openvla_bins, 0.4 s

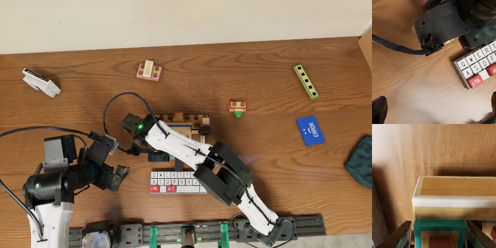R -83 104 890, 9 37 93, 1 -93 37, 45. L -210 117 718, 35 -5 94, 88 37 -31, 92. Camera 911, -1 -35 -94

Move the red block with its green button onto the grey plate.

143 128 98 130 125 129 126 127 128 127 123 128 123 253
